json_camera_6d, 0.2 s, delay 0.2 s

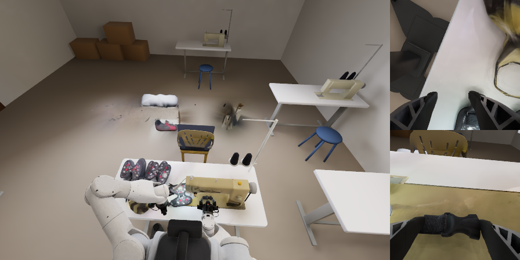R 92 521 1196, 5 -32 95, 100 2 -5, 67. L -214 538 1091, -5 69 72, -37 -68 63, 39. Camera 1256, 2 -69 -73
{"right": {"position": [0.092, 0.521, 1.196], "rotation": [0.006, -0.947, -0.320, 0.999, 0.022, -0.047], "gripper": 0.067}, "left": {"position": [-0.214, 0.538, 1.091], "rotation": [-0.928, 0.233, -0.290, -0.369, -0.680, 0.634], "gripper": 0.039}}

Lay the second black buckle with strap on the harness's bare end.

{"right": {"position": [0.032, 0.524, 1.185], "rotation": [-0.038, -0.981, -0.191, 0.999, -0.043, 0.023], "gripper": 0.056}, "left": {"position": [-0.213, 0.538, 1.090], "rotation": [-0.928, 0.234, -0.290, -0.369, -0.679, 0.634], "gripper": 0.040}}
